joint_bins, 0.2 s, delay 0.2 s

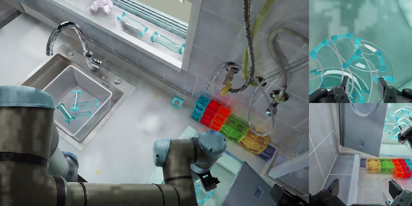R joints 44 -126 109 -96 -71 -42, 377 -285 628, 48 -3 -87, 1 100 -3, 88. L joints 40 -79 119 -123 -98 -106, 360 -67 259, -19 0 -98, -82 54 16, 54. Camera 166 -47 1156, 39 27 -88, 56 -83 0

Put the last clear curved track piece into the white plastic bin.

128 128 128 128 128 128 255 129 121 122 141 128 129 157
